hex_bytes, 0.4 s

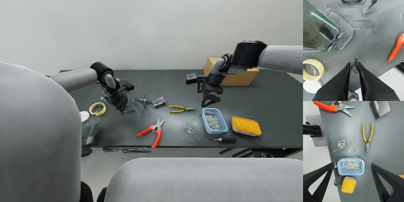R 226 373 374, -15 99 2, 9 -1 100, 89. L -165 473 398, 11 99 11, 76 -2 -65, 19. Base. Camera 561, -1 72 69, 100 1 0

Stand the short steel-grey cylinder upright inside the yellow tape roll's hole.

8008008008008008000276E063B7D07EB80E813DAC800800800
